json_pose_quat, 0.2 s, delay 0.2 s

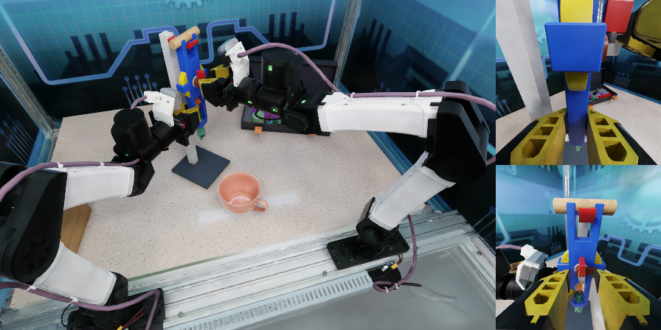R 342 12 348, 72 70 -2, 70 -71 7, 34. L 362 60 259, 70 -72 1, -72 -70 0, 22. Camera -225 73 694, 64 -17 -75, -26 -96 0
{"right": {"position": [0.342, 0.012, 0.348], "rotation": [0.241, -0.652, -0.291, -0.658], "gripper": 0.034}, "left": {"position": [0.362, 0.060, 0.259], "rotation": [0.276, 0.646, -0.274, 0.656], "gripper": 0.022}}

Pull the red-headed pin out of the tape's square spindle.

{"right": {"position": [0.351, 0.019, 0.353], "rotation": [0.252, -0.649, -0.280, -0.661]}, "left": {"gripper": 0.000}}
